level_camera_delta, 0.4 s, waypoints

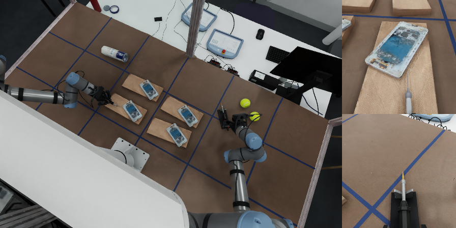R 402 1134 293, -8 80 59, 99 0 13, 45. L -439 1202 439, 58 77 -26, -41 0 -91, 7. Camera 1247, 0 96 28, 100 0 0

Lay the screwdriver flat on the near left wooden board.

R500500500500500500501 L498503498500499500493
